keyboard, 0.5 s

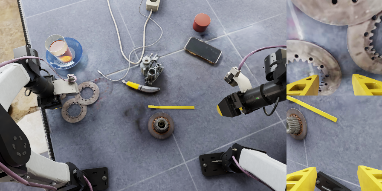R 265 582 144, -46 89 -6, 82 45 35, 49. L -327 678 206, 0 100 -1, 28 -1 -96, 40. Camera 694, 0 95 30, 100 0 0

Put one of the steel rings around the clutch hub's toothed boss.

R> x1 L> d1 f7 x5
